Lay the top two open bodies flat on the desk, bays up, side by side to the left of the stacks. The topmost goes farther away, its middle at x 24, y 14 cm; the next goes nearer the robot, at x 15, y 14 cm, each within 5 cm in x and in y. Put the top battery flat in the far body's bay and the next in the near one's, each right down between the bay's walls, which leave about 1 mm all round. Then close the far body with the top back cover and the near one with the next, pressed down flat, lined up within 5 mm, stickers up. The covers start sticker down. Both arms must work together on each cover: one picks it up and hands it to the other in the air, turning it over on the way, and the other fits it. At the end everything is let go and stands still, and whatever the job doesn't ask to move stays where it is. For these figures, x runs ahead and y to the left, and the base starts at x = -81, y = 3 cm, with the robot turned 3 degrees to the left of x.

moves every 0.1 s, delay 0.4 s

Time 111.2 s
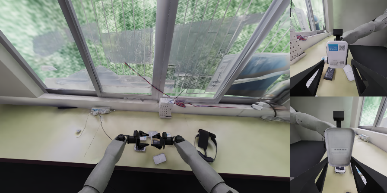C540 R508688338400500501501501600059e589651239 L505682338600500499499499400074e432650236 E500540

L504498501
L508497502
L510496502500500499500
L509496501
L507497501
L505498500
L504498500
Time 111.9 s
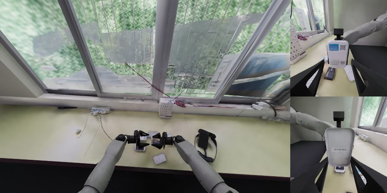C540 R509688338400500501501501600059e589651239 L506681339600500500500499400074e432650236 E500540

L505498500
L505499500
L506499500
L504498500
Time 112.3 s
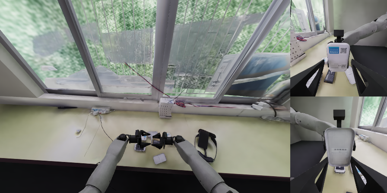C540 R509688338400500501501501600059e589651239 L508681339600499500500499400074e434651237 E500540

L502498500
L501498500
hold
hold
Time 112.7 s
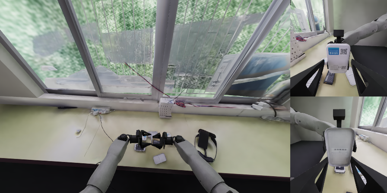C540 R509688338400500501501501600059e589651239 L510681339600499500500499400074e434651237 E500540

L501499500500500499478
L501499500500500499478
L501498500500501500489
R499498499 L500498500500500500494
L500498500500500500494
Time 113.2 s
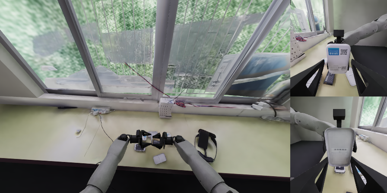C540 R509688338400500501501501600059e589651239 L510681339600499500500499400063e435651237 E500540

L499498500500500500494
R500499500500500499515 L499499500500500500504
R500499500500500499515
R500498500500500500512
R499498500
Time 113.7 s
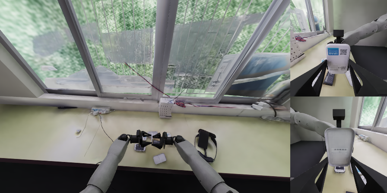C540 R509688338400500501501501600059e589651239 L510681339600499500500499400059e435651237 E500540

hold
hold
hold
R515499500 L491500500500501505500
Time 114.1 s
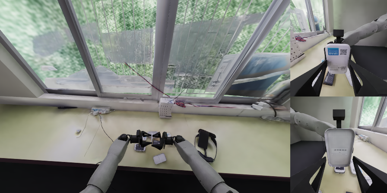C540 R509688338400500501501501600073e589650239 L510681339600499500500499400059e434651237 E500540

R530499500 L482501501500501510500
R532499500 L480500502501500510500
R533500500500501499516 L480502504501500513500
R530500495500500500516 L483507502500501518500
R534501491500500500509 L484507502501502519500
R537501490 L483506504501502518500
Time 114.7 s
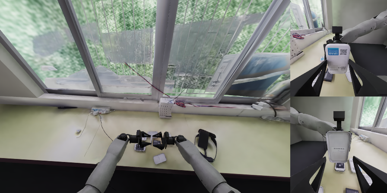C540 R516687339400500501501500600073e592650239 L506682338600508498498499400059e430650237 E500540

R530501492 L488504504501501512500
R531500493 L491504504501501511500
R532498491 L490508503501501514500
R530499491 L492507503501501513500
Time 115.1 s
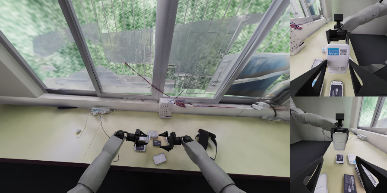C540 R528687336400500501501500600089e598649236 L500686339595532496497498400059e423647238 E500540

R533501490e524490494 L489504506501500513500
R536500490e527488495 L488507506501501515500
R534501492 L490506504501501513500
R520500495 L490506505501501514500
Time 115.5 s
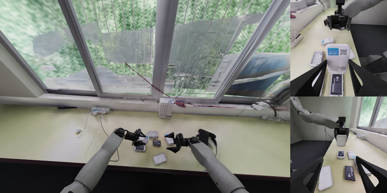C540 R540687334400500501501500600089e605647233 L498690339588548495495498400059e418645241 E500540

R507499498 L487509505501501518500
R499500498e507494502 L485510506501502520500
R498500498e508494503 L485508508501501519500
L485508508501501520500
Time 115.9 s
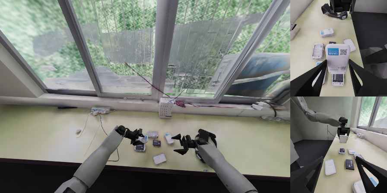C540 R552687332400501502502500600089e612644232 L494694341577564494495498400059e415642244 E500540

R504496504 L486508507501502520500
R501497502 L487508506501502519500
R498498499 L486508507501502519500
Re509493504 L486510506501502520500
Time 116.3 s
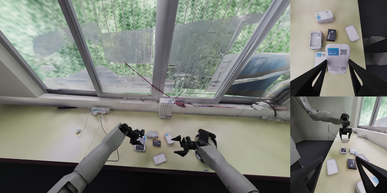C540 R550688330400500501501501600089e614643231 L488700343555583494494497400059e413639249 E500540

Re510492504 L488511506501501520500
R502498501 L493512505501501519500
R502496504 L498513503501501519500
R499498500 L505511500501501512500
